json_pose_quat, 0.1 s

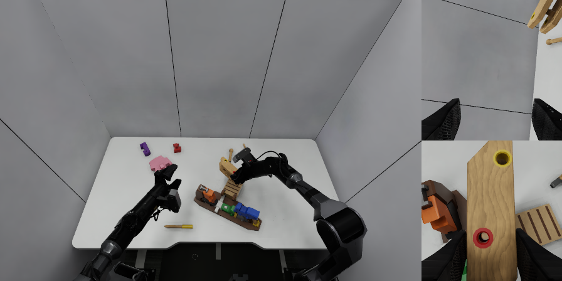R 367 -67 183, 32 48 -82, 71 -69 -13, 39. L 300 168 287, 86 -48 -17, -27 -14 -95, 62. Camera -101 59 970, 63 -2 -77, 0 -100 2
{"right": {"position": [0.367, -0.067, 0.183], "rotation": [0.174, -0.885, -0.352, -0.249], "gripper": 0.039}, "left": {"position": [0.300, 0.168, 0.287], "rotation": [0.252, -0.468, 0.605, -0.593], "gripper": 0.062}}

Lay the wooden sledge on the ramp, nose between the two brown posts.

{"right": {"position": [0.341, -0.038, 0.192], "rotation": [0.210, -0.834, -0.435, -0.268], "gripper": 0.000}, "left": {"position": [0.310, 0.144, 0.286], "rotation": [0.266, -0.373, 0.661, -0.595]}}
